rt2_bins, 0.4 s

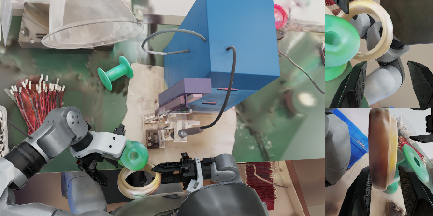R 84 -37 61, -1 96 -27, 71 20 68, 29. L 97 78 101, -66 -57 -50, -75 48 45, 47. Camera 143 191 852, 13 -31 -94, -7 -95 30

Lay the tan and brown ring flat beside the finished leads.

0 129 131 126 127 122 133 255 126 125 126 127 130 120 112
